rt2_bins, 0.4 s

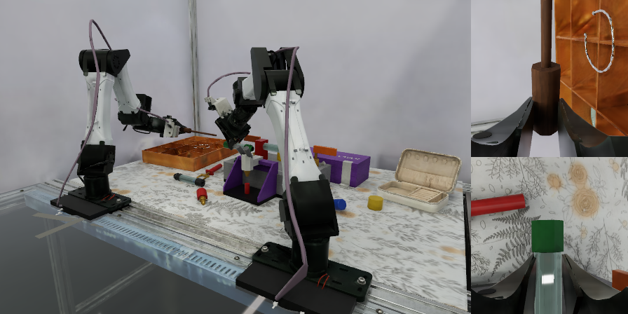R 419 138 108, 33 70 -63, 93 -13 34, 21. L 456 399 129, 81 -53 -24, -26 4 -96, 20. Camera -482 -471 350, 81 53 -26, 55 -84 -1

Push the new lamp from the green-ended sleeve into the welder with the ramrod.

0 128 128 128 129 128 128 255 128 128 128 128 128 128 255
